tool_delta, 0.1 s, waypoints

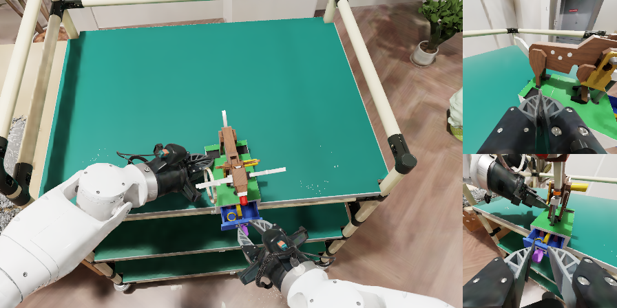R 33 695 246, -49 50 72, 82 -3 58, 29. L -47 696 393, 71 46 53, 60 0 -80, 0. Camera 746, 1 86 51, 100 -1 0

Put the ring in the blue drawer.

R497492489494501505501 L497497498501499500500
